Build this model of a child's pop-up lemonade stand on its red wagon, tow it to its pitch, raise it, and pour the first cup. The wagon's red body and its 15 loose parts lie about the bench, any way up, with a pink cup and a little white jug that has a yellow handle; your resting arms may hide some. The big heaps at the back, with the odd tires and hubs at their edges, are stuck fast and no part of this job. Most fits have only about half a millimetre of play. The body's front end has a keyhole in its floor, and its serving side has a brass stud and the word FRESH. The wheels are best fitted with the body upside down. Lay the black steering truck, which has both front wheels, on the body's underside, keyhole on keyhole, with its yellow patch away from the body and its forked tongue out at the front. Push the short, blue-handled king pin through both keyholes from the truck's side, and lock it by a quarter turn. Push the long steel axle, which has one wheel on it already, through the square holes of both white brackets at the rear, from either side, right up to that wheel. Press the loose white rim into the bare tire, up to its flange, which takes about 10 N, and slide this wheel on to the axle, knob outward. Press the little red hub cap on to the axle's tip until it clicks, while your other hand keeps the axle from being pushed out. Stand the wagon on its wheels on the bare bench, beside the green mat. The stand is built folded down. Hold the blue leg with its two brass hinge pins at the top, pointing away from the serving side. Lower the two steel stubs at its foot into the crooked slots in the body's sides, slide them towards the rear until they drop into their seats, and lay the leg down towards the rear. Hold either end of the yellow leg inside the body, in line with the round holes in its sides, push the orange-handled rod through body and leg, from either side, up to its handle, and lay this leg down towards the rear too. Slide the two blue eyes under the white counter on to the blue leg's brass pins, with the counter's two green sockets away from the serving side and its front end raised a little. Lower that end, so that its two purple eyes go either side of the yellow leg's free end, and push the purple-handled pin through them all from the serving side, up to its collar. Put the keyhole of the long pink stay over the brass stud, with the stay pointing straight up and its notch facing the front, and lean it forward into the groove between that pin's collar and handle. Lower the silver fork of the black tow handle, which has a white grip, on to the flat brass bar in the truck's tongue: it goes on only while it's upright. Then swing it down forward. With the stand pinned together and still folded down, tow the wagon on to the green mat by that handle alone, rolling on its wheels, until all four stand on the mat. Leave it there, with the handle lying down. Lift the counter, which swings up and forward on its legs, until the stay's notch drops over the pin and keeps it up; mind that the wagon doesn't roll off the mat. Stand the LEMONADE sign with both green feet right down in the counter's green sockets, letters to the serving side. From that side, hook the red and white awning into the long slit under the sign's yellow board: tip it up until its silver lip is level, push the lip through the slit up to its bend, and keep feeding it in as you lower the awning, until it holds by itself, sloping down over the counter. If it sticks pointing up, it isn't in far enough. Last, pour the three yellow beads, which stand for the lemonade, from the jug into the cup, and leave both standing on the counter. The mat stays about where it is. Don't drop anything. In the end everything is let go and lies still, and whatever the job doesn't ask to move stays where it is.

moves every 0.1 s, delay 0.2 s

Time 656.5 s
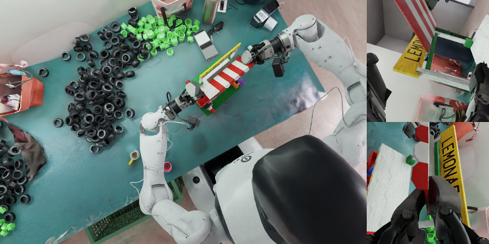C588 R556734315413523457455428553003e660706280 L521742293583483554528595488100e471741181

R498500502
R497500504499500500498
R496500505498500500498
R496501505
R496501504
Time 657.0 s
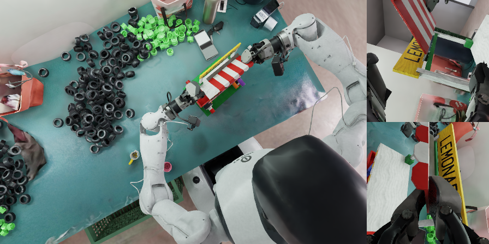C588 R556734317412522457455429555003e659706281 L521742293583482553528595488100e471741181

R498501501
hold
hold
hold
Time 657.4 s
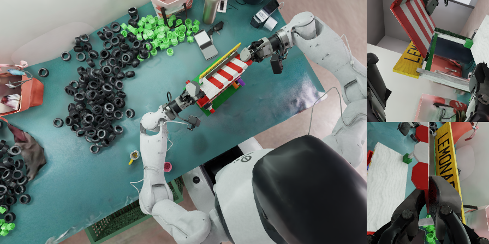C588 R555734318412522457455429555003e658707282 L521742293583482553528595488100e471741181

R499502499499499499498
R498502499
hold
hold
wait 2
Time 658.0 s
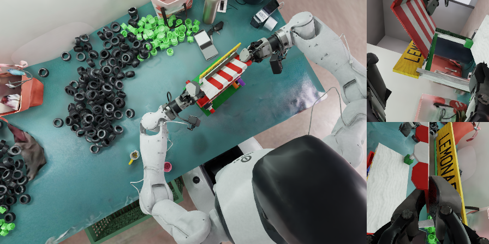C588 R554735318413522456454430555003e657707282 L521742293583482553528595488100e471741181

R500501501
R499501502
R498500503
R498500503
R498500503
R498500503
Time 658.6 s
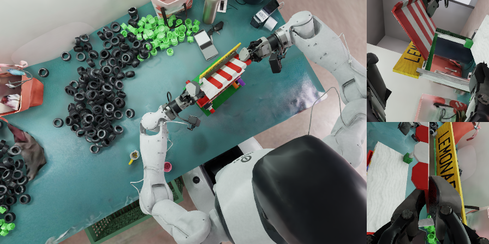C588 R554735319413522456454430555003e656707283 L521742293583482553528595488100e471741181

R497500504
R496500504
R495500504e496495504
R496499505e496494505
